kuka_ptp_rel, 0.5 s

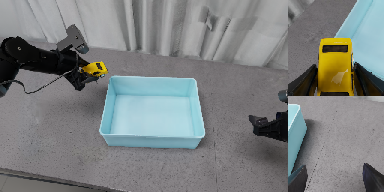R joints -19 67 -63 39 52 -48, 338 -298 184, 74 21 -64, 27 -96 -1, 71. L joints 5 90 -90 -34 62 67, 419 210 191, 55 -44 -71, -77 -61 -21, 44. Camera 3 -29 636, 62 11 -78, 17 -99 0

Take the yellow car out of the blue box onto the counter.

R: GRIP(71.5)
L: PTP_REL {A1 6.17, A2 0.23, A3 4.90, A4 1.84, A5 -1.18, A6 -1.18}
L: GRIP(34.3)
